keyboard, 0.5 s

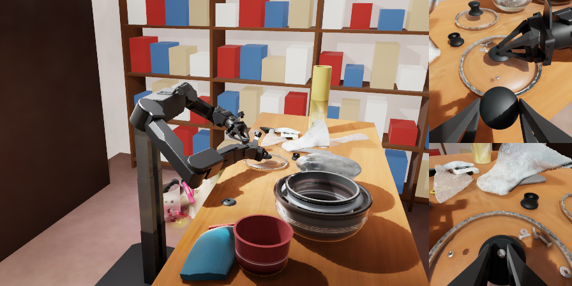R 246 707 1785, 71 32 63, 66 0 -75, 20. L 155 669 1897, 57 50 -65, -75 0 -66, 46. Base. Camera 758, 0 34 94, 100 0 0

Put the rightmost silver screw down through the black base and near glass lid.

R> a13 r4 s8 k1 j2 z10 L> d1 f1 w4 i5 q1 j4 x7 B 0 0 0.1
